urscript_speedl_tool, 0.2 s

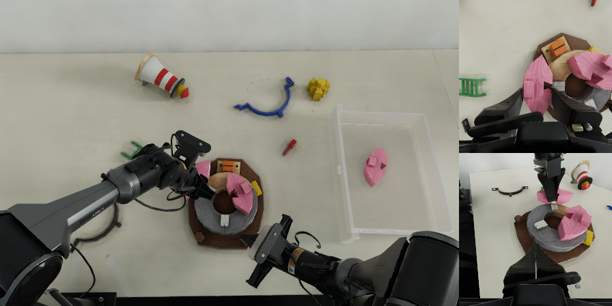R 38 783 147, -70 57 43, 52 -1 85, 0. L -90 762 277, 15 96 22, 85 -2 -53, 49. Camera 834, 0 91 42, 100 0 0

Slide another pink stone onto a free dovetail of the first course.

speedl(in_tool([-0.002, 0.003, 0.000, -0.02, 0.00, 0.01]), a=5) # right
rq_move(255) # right
speedl(in_tool([-0.003, 0.000, -0.002, 0.00, 0.00, 0.00]), a=5) # left
rq_move(159) # left
